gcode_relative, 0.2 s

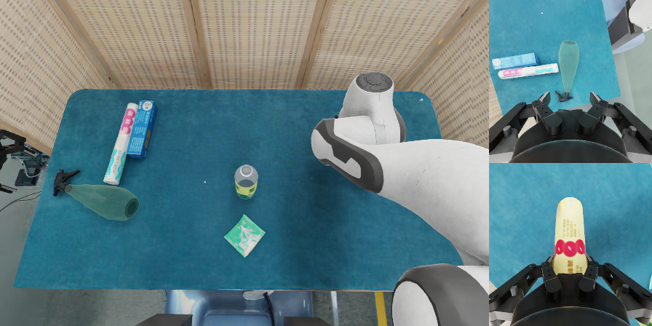R 577 -313 114, -8 -12 -99, -83 55 0, 59. L 454 532 255, -4 -17 -98, -97 23 0, 85. Camera 244 -20 890, 36 1 -93, 2 -100 0

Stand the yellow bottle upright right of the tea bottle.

T1 G91 G1 X-9.2 Y16.6 Z12.8 A6.8 B-4.1 C2.5 S19.5
